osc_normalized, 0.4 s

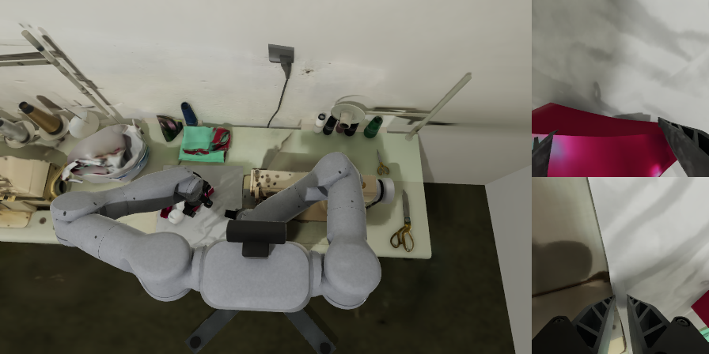R 227 92 20, 37 26 -89, 10 94 32, 9. L 257 257 23, -1 0 -100, -91 42 1, 83. Camera -17 -23 1211, 31 2 -95, 4 -100 -1

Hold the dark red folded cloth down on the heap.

[-0.004, -0.124, 0.004, 0.036, 0.013, -0.045, 1.00, 0.001, 0.023, 0.002, 0.000, 0.000, 0.000, -1.00]
